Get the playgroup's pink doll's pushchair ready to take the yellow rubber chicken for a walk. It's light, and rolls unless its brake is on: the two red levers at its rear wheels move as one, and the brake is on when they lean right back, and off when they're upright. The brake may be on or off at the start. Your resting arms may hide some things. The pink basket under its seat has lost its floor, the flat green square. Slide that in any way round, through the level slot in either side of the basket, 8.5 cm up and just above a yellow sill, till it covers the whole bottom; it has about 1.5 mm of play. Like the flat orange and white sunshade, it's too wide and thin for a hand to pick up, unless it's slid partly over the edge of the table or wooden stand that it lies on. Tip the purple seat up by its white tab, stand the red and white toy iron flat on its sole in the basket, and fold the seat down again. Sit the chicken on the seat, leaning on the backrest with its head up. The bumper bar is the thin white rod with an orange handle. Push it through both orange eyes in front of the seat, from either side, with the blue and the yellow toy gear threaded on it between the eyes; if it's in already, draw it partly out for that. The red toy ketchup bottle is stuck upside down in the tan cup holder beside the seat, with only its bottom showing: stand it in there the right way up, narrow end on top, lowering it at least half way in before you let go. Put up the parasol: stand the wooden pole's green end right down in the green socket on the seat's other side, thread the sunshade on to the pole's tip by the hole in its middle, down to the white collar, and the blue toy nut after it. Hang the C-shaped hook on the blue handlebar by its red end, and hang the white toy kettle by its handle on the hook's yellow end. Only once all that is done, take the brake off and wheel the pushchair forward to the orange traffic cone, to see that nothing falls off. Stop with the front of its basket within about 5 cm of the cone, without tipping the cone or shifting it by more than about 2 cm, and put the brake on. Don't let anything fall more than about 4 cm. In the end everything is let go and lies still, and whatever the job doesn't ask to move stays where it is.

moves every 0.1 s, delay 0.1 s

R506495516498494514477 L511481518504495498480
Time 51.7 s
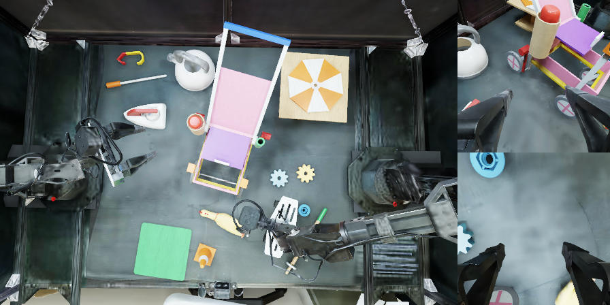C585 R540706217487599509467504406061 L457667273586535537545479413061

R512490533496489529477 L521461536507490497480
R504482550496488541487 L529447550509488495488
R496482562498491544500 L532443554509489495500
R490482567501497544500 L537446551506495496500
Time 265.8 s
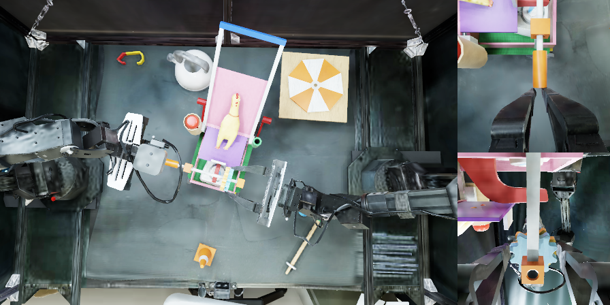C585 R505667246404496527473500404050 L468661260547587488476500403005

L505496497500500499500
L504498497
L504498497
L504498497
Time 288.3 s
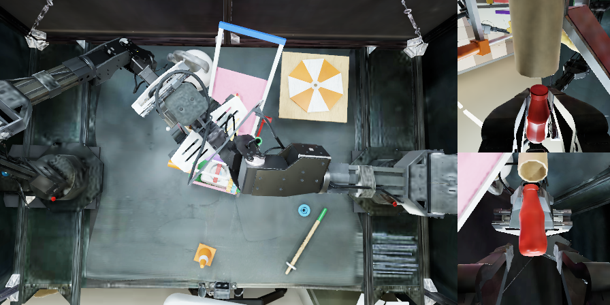C585 R484639278445562556428500430043 L484657280570501428572501570016

hold
R509478491500499501500
R517455481500499503500 L499500501
R521458466507493504492
R522469453515486504492
R524501449522482502495
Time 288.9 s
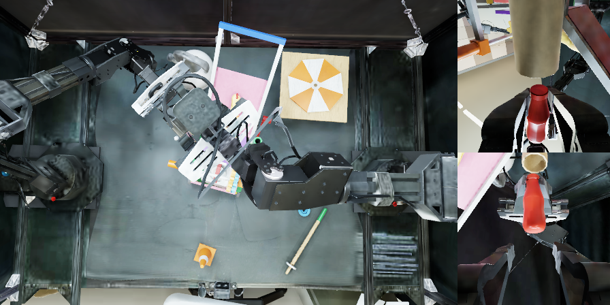C585 R489629273442558557431502428038 L484657280570501428572501570016

R526524449525481502500
R530537452526481504500 L499495501513500487490
R534540453526480506500 L499490502526499474490
R534539452524476509500 L499488502535499464490
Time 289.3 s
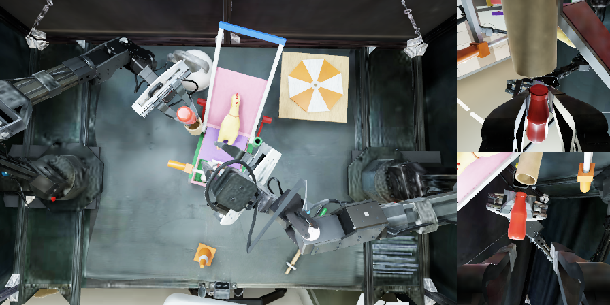C585 R498637257428538557446521418036 L484656280569501428571488569016

R533536450522471511500 L498486502538499461490
R530538448516466509500 L499484502540499460490
R528540446512463506500 L499483501541499459490
R528546449506463498500 L499484500540499459490
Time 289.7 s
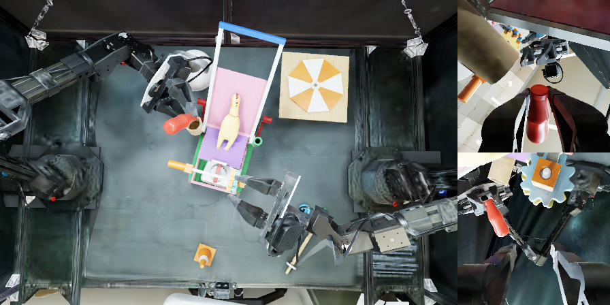C585 R509649242407516534472533410036 L485653282570501428551430549016

R528551452502463492500 L499484500540499459490
R529555460499467483500 L499483500540499459490
R530559470499471477500 L499482500541499459490
R531555479499476471500 L499483501541499459490
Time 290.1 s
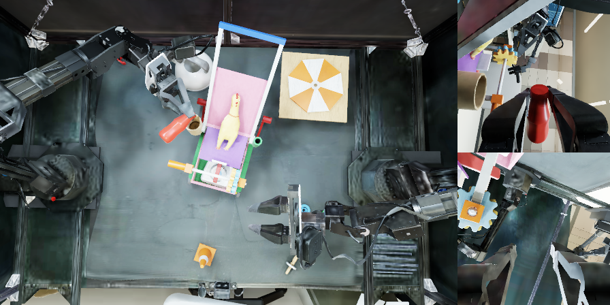C585 R518664225404525492516532407036 L487648283570501429507400506016

R531551484501479468500 L498483501541499459490
R535549487503483465500 L498485502541498459490
R536543486502485465500 L499486502540498459490
R542541483505486465500 L498490502540498459490
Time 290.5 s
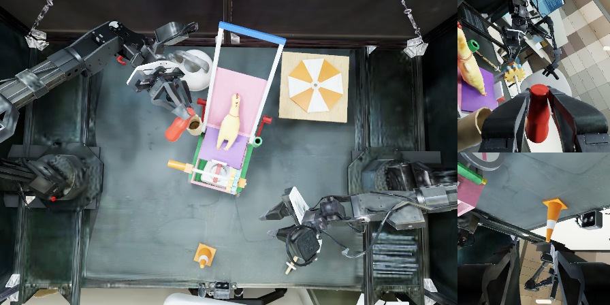C585 R531679219425559469550519415036 L487641283570501429459419459016

R546541481508486465500 L498493502539499460490
R552540479512485466500 L498495501540499460490
R557538475514484467500 L498497500539499460490
R559536478518484471500 L498498501525498475490
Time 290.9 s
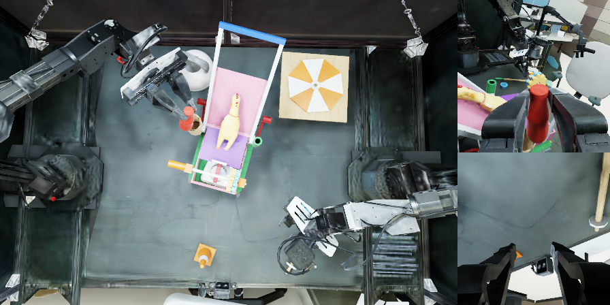C585 R548690214461586468568503427036 L486638283570500429431477432016

R560535482521484474500 L498499501510499490490
R551536489520487480500 L498499500502499498490
R543539494518489485500 L498499499
R525533498511494491500
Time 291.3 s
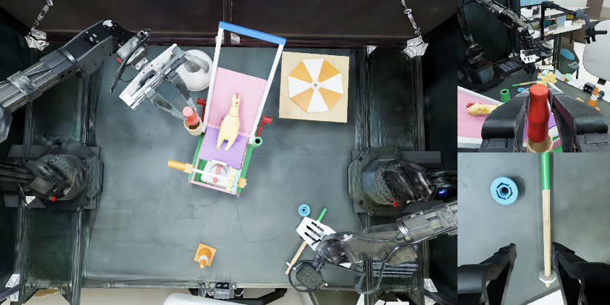C585 R566700210491599486580498440036 L486637282570499429429497430016

R516529500505497494500
R508519502501500497500
R507512501
R505506501
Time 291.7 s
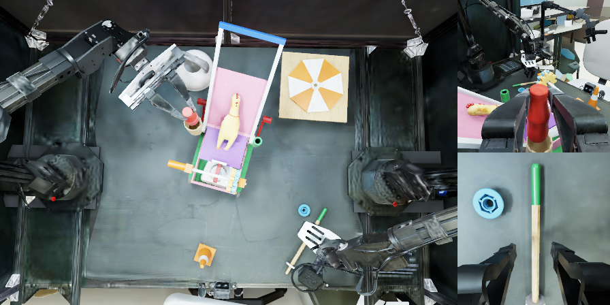C585 R569706209496600492582499443036 L485637282571500429429498430016

R504504502500501499500
R504504501
R504504501
R505504501
R505505501
R505505501
R506505501
R505504501
R505504501
R505504501
R505504501
R505504501
R505504501
R505505502
R505504501
R505504501
R505504501
R505504501
R505504501
R505504501
R505504501
R504504501
R504504501
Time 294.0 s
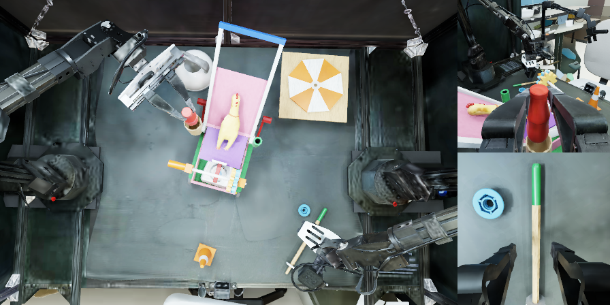C585 R569707209495600491582499443036 L485637282571500430430498429016

R505504501
R504503501
R504504501
R504504501 L501503501
R504504501 L500507501
R504504501 L500509501499500500490
R504504501 L500511501
R503503501 L501513502
R503502501 L501512502498500500490
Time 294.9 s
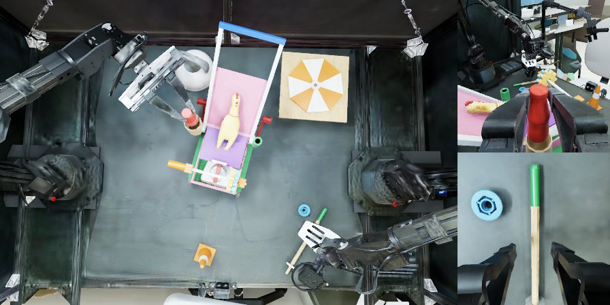C585 R570707209496600491582499443036 L485638282571499430430499429016

R502502501 L500513501
R502502500 L500512502
R502502500 L501512502497500501490
R502502500 L501512502
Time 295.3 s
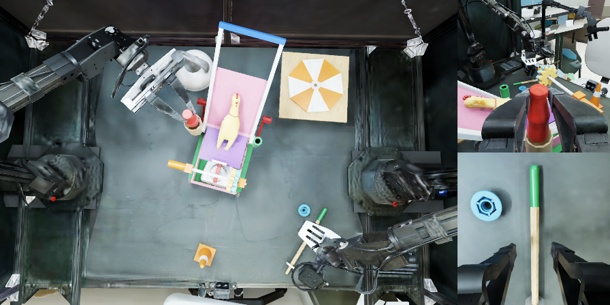C585 R570707209496600491582499443036 L485641282571498430430499429015

R502501501 L500512502
R502501500 L500512502498500500490
R502502500 L500514502
R502502500 L500513502
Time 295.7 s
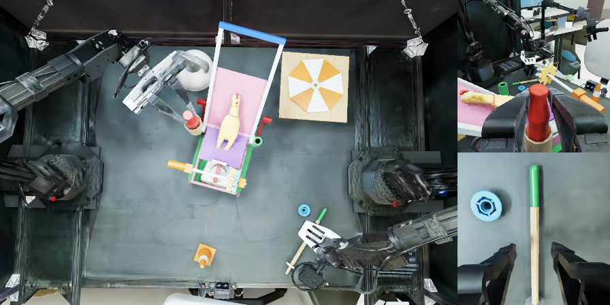C585 R570707209496600491582499443036 L485644282571497429429498429015

R502502501 L501511502
R502502500 L501512502
R502502500 L501513501
R502501500 L500514501
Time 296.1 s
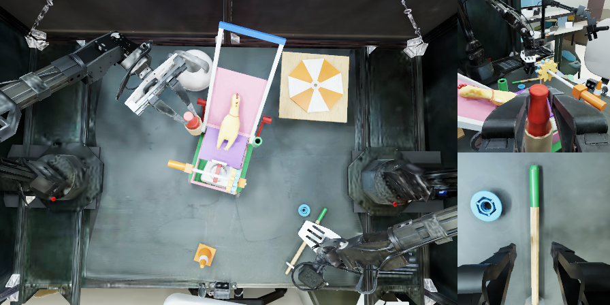C585 R570707209496600491582499443036 L485647282571496430429498429015

R502502501 L501513501
R502502500 L501513501
R502501500 L500513500
R502501500 L500514500
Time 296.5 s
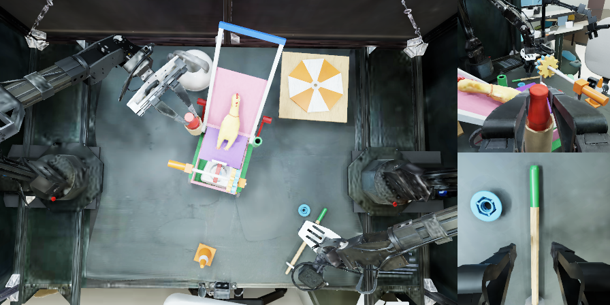C585 R570707209496600491582499443036 L485649282571496430430498429015

R502501500 L501514500
R502501500 L501513500
R502502501 L500513500
R502501501 L500513500
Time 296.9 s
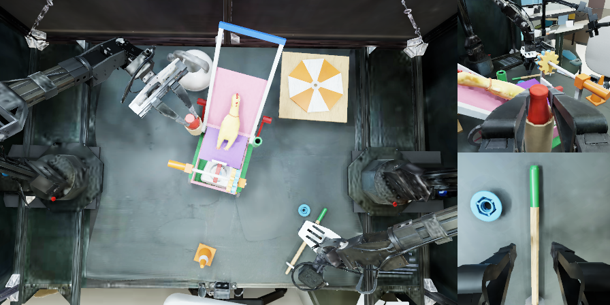C585 R570707209496600491582499443036 L485652282571496430430498429015

R502501500 L500513499
L500513500
L500510500499500501526
L500507500499500501526
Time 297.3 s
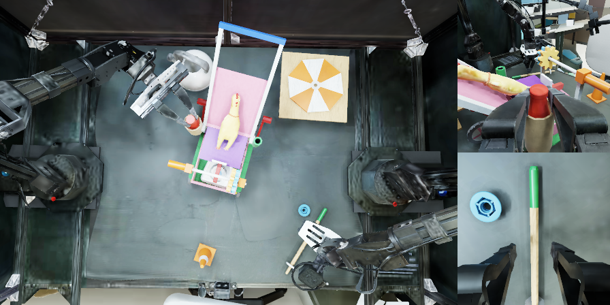C585 R570707210496600491582498443036 L485655282571496430430498429018

L500505499499501501519
L500505500
L500505500
L500504500
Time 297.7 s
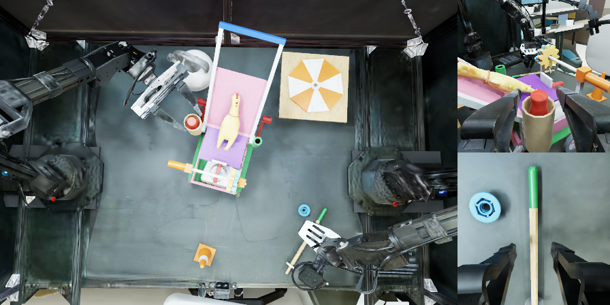C585 R570707210496600491582498442036 L485656282571496430430498429040

L500504500
L500503499
hold
hold
